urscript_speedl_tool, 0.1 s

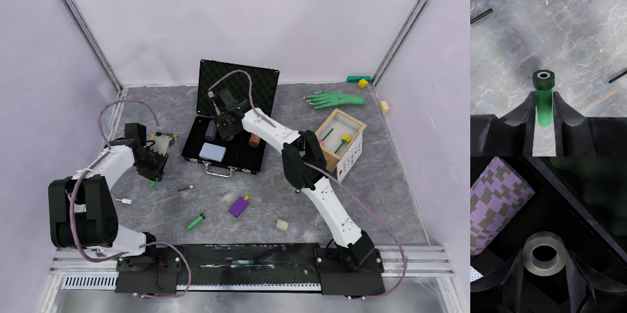R -53 828 580, -28 83 48, 87 0 50, 43. L -299 818 390, 15 95 28, 89 0 -46, 16. Camera 859, -2 87 50, 100 3 0

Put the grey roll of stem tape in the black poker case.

speedl(in_tool([0.000, 0.000, 0.000, 0.04, 0.02, 0.02]), a=5) # right
rq_move(102) # right
speedl(in_tool([0.000, 0.000, 0.000, 0.00, 0.00, 0.00]), a=5) # left
rq_move(255) # left
